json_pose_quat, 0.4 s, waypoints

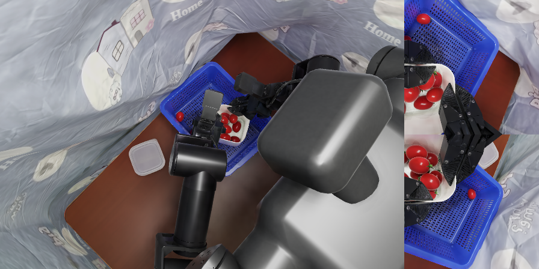R 275 -137 198, 47 26 -84, 45 -89 -2, 2. L 298 -75 199, 23 -50 -84, -89 -45 2, 2. Camera 122 172 1273, 15 -16 -98, -73 -68 0
{"right": {"position": [0.275, -0.137, 0.198], "rotation": [0.076, -0.934, -0.222, -0.269], "gripper": 0.002}, "left": {"position": [0.298, -0.075, 0.199], "rotation": [0.160, 0.818, -0.499, 0.238], "gripper": 0.002}}

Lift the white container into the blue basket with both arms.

{"right": {"position": [0.271, -0.144, 0.144], "rotation": [0.076, -0.936, -0.214, -0.269], "gripper": 0.000}, "left": {"position": [0.297, -0.083, 0.144], "rotation": [0.162, 0.815, -0.505, 0.233], "gripper": 0.000}}
